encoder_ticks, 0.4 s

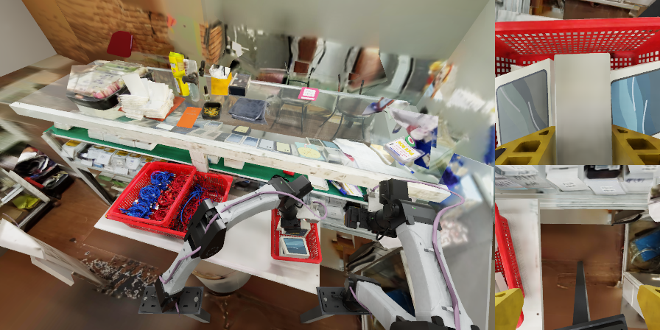R joints -13 57 60 -73 0 0, 194 -354 204, 33 -7 -94, -22 -97 -1, 85. L joints -58 128 116 -62 15 35, 230 -136 127, -7 -37 -93, -100 9 4, 35. Camera -111 41 858, 66 1 -75, 0 -100 0
1902,2698,2734,1214,2044,2051,85,1391,3506,3373,1343,2215,2441,35

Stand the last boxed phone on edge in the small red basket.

1902,2698,2734,1214,2044,2051,85,1391,3506,3290,1437,2203,2432,18
